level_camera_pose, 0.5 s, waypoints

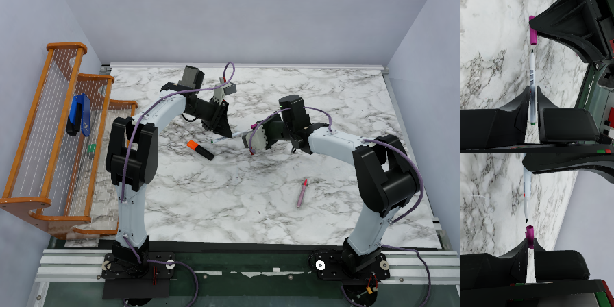R 93 858 589, -67 60 44, -30 -76 58, 11. L -8 853 556, 82 58 0, 39 -55 -74, 11. Camera 951, 0 87 49, 100 0 0
R523714397433560544470424558011 L498713389582558500539445426011

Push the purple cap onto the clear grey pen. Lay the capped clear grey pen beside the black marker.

R523717398435562545469425559000 L497714388580560500541446427000
